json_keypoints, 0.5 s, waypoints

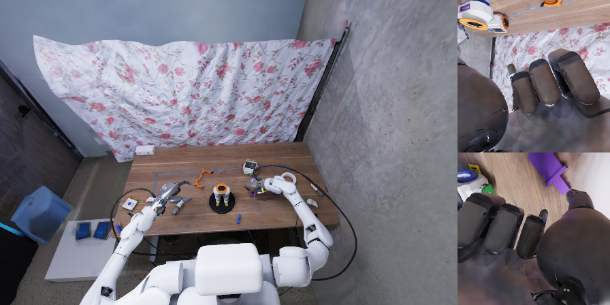R 549 -194 71, 8 -14 -99, -84 -54 1, 38, tips -47 -132 237, -48 -182 242, -20 -140 138, -1 -142 133, 16 -149 128. L 455 200 274, 21 -62 -75, 98 10 19, 71, tips -95 123 213, -96 208 218, -43 152 124, -25 150 119, -8 162 111. Camera -118 13 1284, 65 -4 -76, -6 -100 1
{"right": {"points": [539.0, -177.1, 189.4, 573.2, -178.7, 70.8, 524.8, -210.1, 71.4], "thumb": [-47.3, -131.8, 237.1], "index": [-47.8, -181.6, 241.8], "middle": [-19.6, -140.0, 138.0], "ring": [-0.9, -141.8, 133.2], "little": [16.1, -149.3, 128.0]}, "left": {"points": [430.0, 274.6, 364.5, 499.7, 204.7, 282.6, 411.2, 195.3, 265.6], "thumb": [-94.8, 122.7, 213.0], "index": [-95.8, 208.3, 218.1], "middle": [-42.8, 152.4, 124.0], "ring": [-25.0, 150.0, 118.6], "little": [-8.5, 161.7, 111.4]}}

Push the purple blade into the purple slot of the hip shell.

{"right": {"points": [538.9, -178.1, 129.6, 574.3, -181.6, 11.5, 528.6, -214.7, 12.3]}, "left": {"points": [430.2, 274.5, 364.7, 501.1, 204.8, 282.9, 409.8, 195.1, 265.3], "thumb": [-94.7, 122.9, 213.1], "index": [-95.6, 208.0, 218.1], "middle": [-42.8, 152.4, 124.1]}}
